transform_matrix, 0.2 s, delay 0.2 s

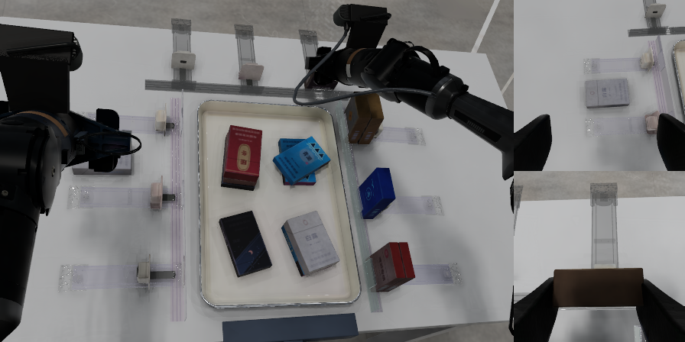R 526 -119 101, 65 0 -76, 0 -100 -1, 53. L 279 284 259, 63 -2 -77, -4 -100 0, 72. Camera -8 199 719, 45 -23 -87, -9 -97 21
right matrix: 0.756 -0.001 0.654 0.526 -0.005 -1.000 0.004 -0.119 0.654 -0.006 -0.756 0.101; gripper: 0.053
left matrix: 0.772 -0.041 0.634 0.279 -0.033 -0.999 -0.025 0.284 0.635 -0.002 -0.773 0.259; gripper: 0.072

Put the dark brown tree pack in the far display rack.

right matrix: 0.788 -0.018 0.615 0.525 -0.020 -1.000 -0.004 -0.124 0.615 -0.009 -0.789 0.087; gripper: 0.048
left matrix: 0.773 -0.042 0.633 0.278 -0.033 -0.999 -0.026 0.284 0.634 -0.001 -0.773 0.259; gripper: 0.071
